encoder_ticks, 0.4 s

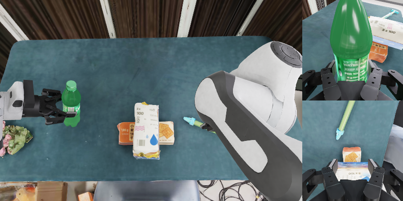R joints -3 -28 8 -156 23 127 33, 363 -176 235, 0 25 -97, -100 -2 0, 60. L joints 31 3 -2 -145 -61 114 95, 422 288 166, 25 -77 -58, -93 -36 8, 58. Camera 128 -20 857, 42 2 -91, 1 -100 -2
2010,1734,2135,267,2313,3498,2422,60,2397,2083,2029,396,1354,3350,3123,58

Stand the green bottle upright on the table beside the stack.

2010,1734,2135,267,2313,3498,2422,60,2457,2161,2066,350,1304,3141,3363,18
